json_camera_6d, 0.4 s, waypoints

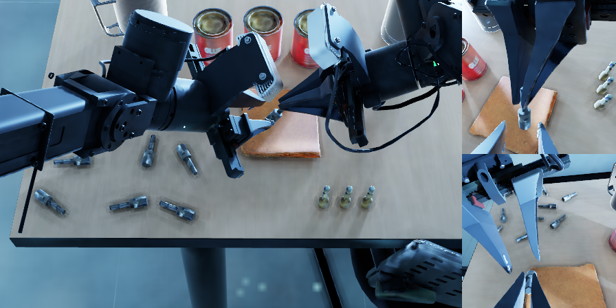R 72 -63 737, -90 24 36, 4 -78 62, 5. L 35 -48 739, 75 1 66, 31 87 -37, 28. Camera 698, 0 -52 -86
{"right": {"position": [0.072, -0.063, 0.737], "rotation": [-0.434, -0.577, -0.692, 0.043, -0.780, 0.624], "gripper": 0.005}, "left": {"position": [0.035, -0.048, 0.739], "rotation": [0.582, -0.486, -0.652, 0.312, 0.874, -0.373], "gripper": 0.028}}

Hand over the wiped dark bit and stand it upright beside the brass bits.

{"right": {"position": [0.076, -0.050, 0.731], "rotation": [-0.510, -0.551, -0.661, 0.062, -0.789, 0.611], "gripper": 0.000}, "left": {"position": [-0.022, -0.043, 0.739], "rotation": [0.851, 0.080, -0.519, -0.200, 0.963, -0.181], "gripper": 0.028}}
